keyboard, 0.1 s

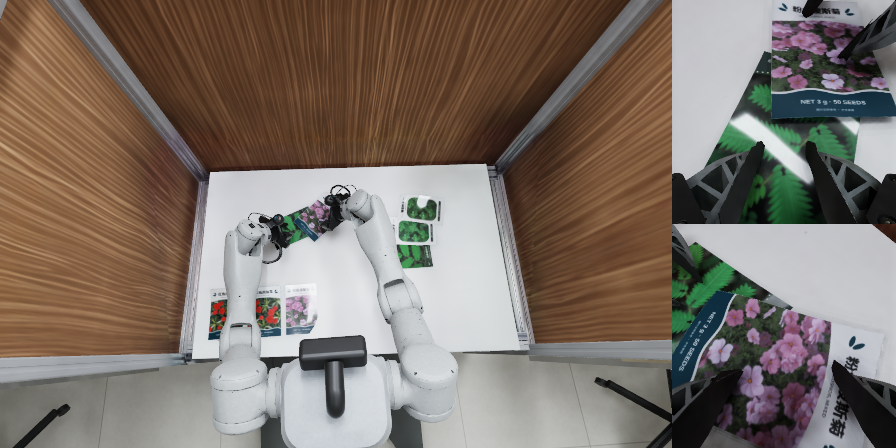R -56 1283 484, -54 81 22, 42 4 91, 82. L -188 1286 428, 42 82 40, 69 1 -73, 40. Camera 1301, -1 95 33, 100 1 0

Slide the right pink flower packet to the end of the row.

R> d7 s6 q2 L> x1
